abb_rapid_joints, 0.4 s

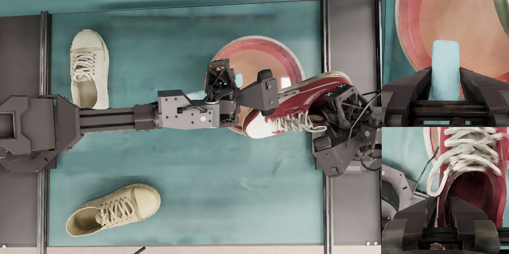R joints 2 -50 46 -17 82 -31, 58 -317 215, 29 21 -94, 78 51 35, 11. L joints 4 35 -31 26 68 -10, 135 -105 149, 41 -27 -87, -91 -21 -37, 30. Camera 4 -9 854, 3 0 -100, 0 -100 0
T_ROB_R: MoveAbsJ [2.3,-49.7,46.2,-16.8,81.7,-30.9], vmax, fine, tool0;
T_ROB_R: g_MoveTo 11.0;
T_ROB_L: MoveAbsJ [4.3,35.4,-31.5,25.8,68.5,-10.1], vmax, fine, tool0;
T_ROB_L: g_MoveTo 30.4;

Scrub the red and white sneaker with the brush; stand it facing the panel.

T_ROB_R: MoveAbsJ [-5.9,-46.4,41.3,-6.5,82.7,-41.7], vmax, fine, tool0;
T_ROB_R: g_MoveTo 0.0;
T_ROB_L: MoveAbsJ [10.5,44.6,-43.6,11.4,71.9,-6.4], vmax, fine, tool0;
T_ROB_L: g_MoveTo 0.0;
